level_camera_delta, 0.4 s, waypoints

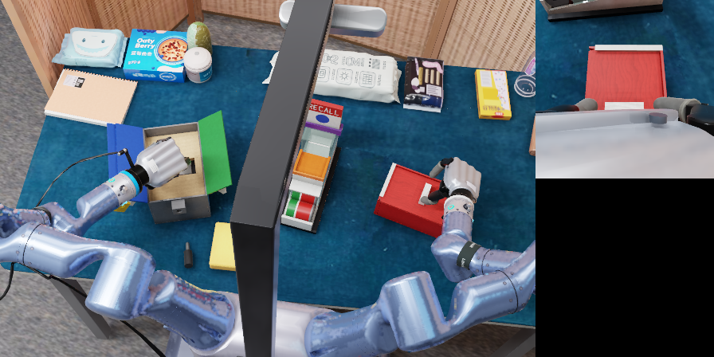R 370 1339 720, -58 77 27, 41 -1 91, 55, tips -23 69 136, -29 142 136, -29 83 76, -47 87 73, -63 88 64. L -238 1308 746, -12 97 22, 85 -2 52, 59, tips 33 70 137, 38 148 134, 36 85 76, 53 87 71, 71 91 66. Camera 1463, 0 87 48, 100 0 0

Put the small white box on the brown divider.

R500500500500500500506t500501500i500499500m500500500r500500500l500500500 L498508566500491502482t500500500
